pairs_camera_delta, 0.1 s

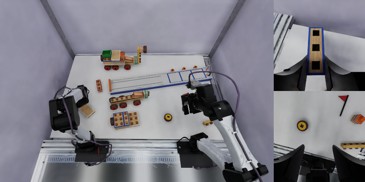R 288 89 828, -12 -6 99, 96 -25 11, 66. L -447 152 962, -84 47 27, -25 -78 58, 31. Camera 960, -2 -51 -86

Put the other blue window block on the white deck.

R: position x=+0 y=+0 z=+0 grip=+1 | L: position x=+45 y=-24 z=-1 rotation rx=-9.9 ry=+19.1 rz=-4.4 grip=-31
